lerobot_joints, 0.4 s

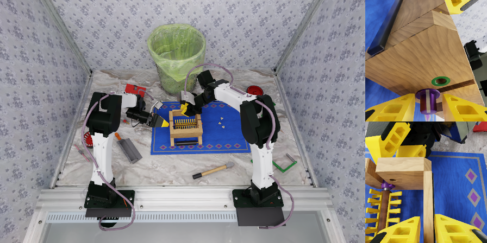R joints 24 124 94 -39 -44 -61, 388 -2 95, -5 74 -67, 100 7 0, 12. L joints -10 135 85 -65 78 54, 331 80 62, -26 -95 -20, -49 -5 87, 24. Camera -112 -2 853, 50 0 -87, 0 -100 -1
{"right_j1.pos": 23.9, "right_j2.pos": 123.8, "right_j3.pos": 93.6, "right_j4.pos": -38.8, "right_j5.pos": -44.2, "right_j6.pos": -61.5, "right_grip.pos": 13, "left_j1.pos": -10.4, "left_j2.pos": 135.2, "left_j3.pos": 85.2, "left_j4.pos": -65.2, "left_j5.pos": 78.2, "left_j6.pos": 53.5, "left_grip.pos": 26}

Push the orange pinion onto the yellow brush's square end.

{"right_j1.pos": 23.0, "right_j2.pos": 125.6, "right_j3.pos": 95.3, "right_j4.pos": -43.1, "right_j5.pos": -43.8, "right_j6.pos": -65.6, "right_grip.pos": 33, "left_j1.pos": -8.8, "left_j2.pos": 128.0, "left_j3.pos": 82.8, "left_j4.pos": -69.3, "left_j5.pos": 71.8, "left_j6.pos": 58.5, "left_grip.pos": 26}
